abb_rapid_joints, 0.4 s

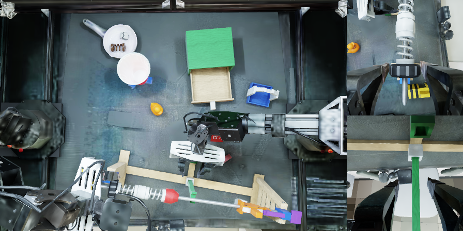R joints -3 14 21 51 58 67, -134 -59 88, -66 14 -74, -17 -99 -4, 39. L joints -26 -10 4 7 75 -18, -138 125 277, -5 -36 -93, -99 16 0, 45. Camera -9 -22 846, 7 2 -100, 1 -100 -2
T_ROB_R: MoveAbsJ [-3.1,13.9,20.8,51.1,58.0,67.1], vmax, fine, tool0;
T_ROB_R: g_MoveTo 38.9;
T_ROB_L: MoveAbsJ [-25.9,-10.2,4.2,6.7,75.4,-18.0], vmax, fine, tool0;
T_ROB_L: g_MoveTo 44.7;

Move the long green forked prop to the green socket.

T_ROB_R: MoveAbsJ [1.9,16.7,20.6,53.4,54.6,68.8], vmax, fine, tool0;
T_ROB_R: g_MoveTo 39.1;
T_ROB_L: MoveAbsJ [-25.0,-6.4,-6.6,5.0,85.0,-16.3], vmax, fine, tool0;
T_ROB_L: g_MoveTo 0.0;
